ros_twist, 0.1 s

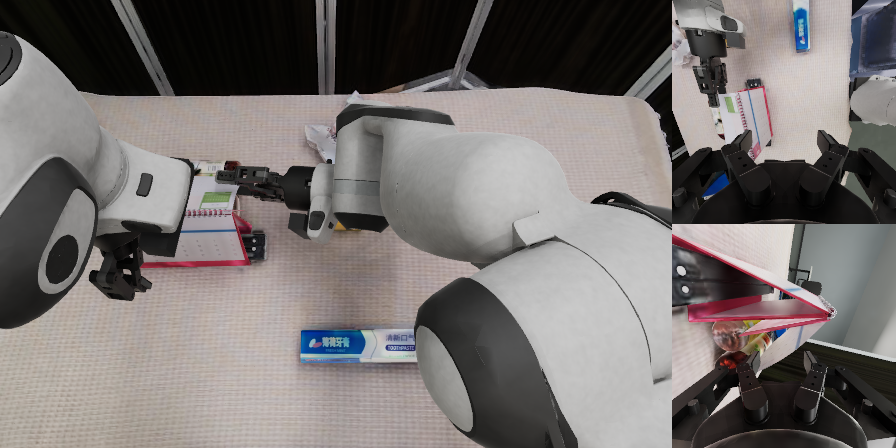R 516 216 116, 9 98 -20, -16 21 96, 60. L 329 245 309, -1 2 -100, -100 2 1, 85. Camera 168 9 853, 36 3 -93, 9 -100 1

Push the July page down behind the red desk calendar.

right_twist: {linear: {x: 0.010, y: -0.082, z: 0.019}, angular: {x: 0.00, y: 0.00, z: 0.00}}
right_gripper: {position: 0.072}
left_twist: {linear: {x: 0.000, y: 0.000, z: 0.000}, angular: {x: 0.00, y: 0.00, z: 0.00}}
left_gripper: {position: 0.085}
